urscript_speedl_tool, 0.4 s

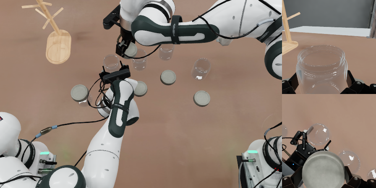R -72 828 527, -14 99 -3, 55 11 83, 82. L -165 988 542, -31 24 92, 95 0 32, 89. Camera 1042, -1 93 36, 100 1 0

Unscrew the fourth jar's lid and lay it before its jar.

speedl(in_tool([-0.026, -0.061, 0.046, -0.08, -0.01, 0.62]), a=5) # right
rq_move(135) # right
speedl(in_tool([-0.001, 0.010, -0.104, 0.00, 0.00, 0.00]), a=5) # left
rq_move(0) # left
